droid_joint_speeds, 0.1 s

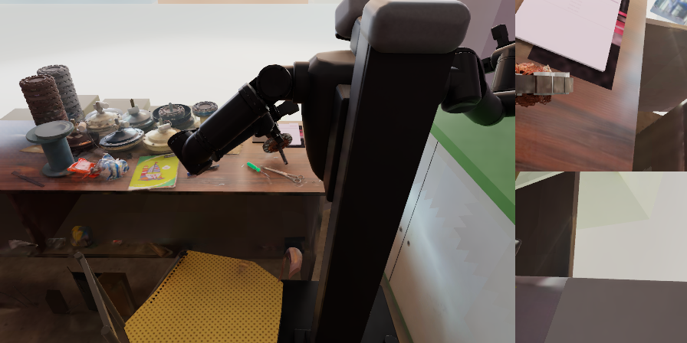R joints -47 -46 -12 -67 13 43 84, 593 -541 321, 70 42 -57, 50 -87 -3, 92. L joints 15 49 -14 -148 -21 57 -38, 395 191 121, 61 -33 -72, -78 -38 -50, 12. Camera -826 238 800, 82 3 -57, 4 -100 0

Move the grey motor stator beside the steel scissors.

[0.00, 0.00, 0.00, 0.00, 0.00, 0.00, 0.00, 0.00, -0.12, -0.08, -0.22, 0.11, -0.05, -0.01, 0.12, 1.00]
